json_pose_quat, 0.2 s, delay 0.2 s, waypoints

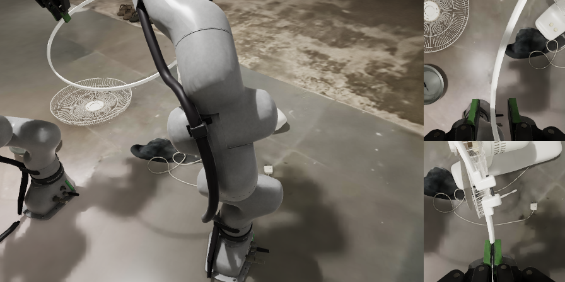R 295 -166 695, 31 -1 -95, 32 -94 11, 5. L 240 282 678, 29 0 -96, -6 -100 -2, 34. Camera -518 -479 1008, 70 22 -68, 31 -95 0
{"right": {"position": [0.295, -0.166, 0.695], "rotation": [0.030, 0.973, 0.170, 0.152], "gripper": 0.005}, "left": {"position": [0.240, 0.282, 0.678], "rotation": [0.005, -0.989, 0.033, -0.146], "gripper": 0.034}}

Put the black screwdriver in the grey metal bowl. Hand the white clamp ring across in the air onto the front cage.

{"right": {"position": [0.295, -0.166, 0.694], "rotation": [0.029, 0.972, 0.173, 0.154], "gripper": 0.000}, "left": {"position": [0.242, 0.284, 0.667], "rotation": [0.006, -0.987, 0.032, -0.159], "gripper": 0.035}}
